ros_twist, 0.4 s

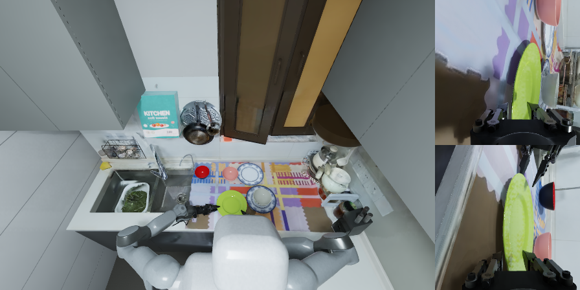R 440 -117 23, 80 47 -37, 33 17 93, 34. L 470 55 24, 30 -88 -38, 20 -33 92, 33. Camera -54 16 1272, 68 4 -74, 3 -100 -2

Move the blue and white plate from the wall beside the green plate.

right_twist: {linear: {x: -0.025, y: -0.014, z: 0.002}, angular: {x: 0.00, y: 0.00, z: 0.00}}
right_gripper: {position: 0.034}
left_twist: {linear: {x: -0.007, y: 0.018, z: 0.002}, angular: {x: -0.01, y: 0.00, z: 0.00}}
left_gripper: {position: 0.034}
